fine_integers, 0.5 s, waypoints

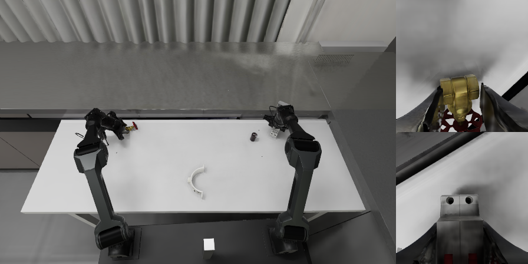R 515 -412 50, 32 -22 -92, -54 -84 1, 35. L 535 389 26, 32 -31 -90, 90 39 19, 35. Camera -129 26 956, 57 -2 -82, -3 -100 1
51494,-41171,5023,28482,-8249,5623,3469,53535,38946,2589,15166,22150,-1030,3533

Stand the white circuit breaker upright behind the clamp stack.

52495,-29220,12684,30034,-3582,6042,0,46974,27705,9471,18280,19848,-1867,0
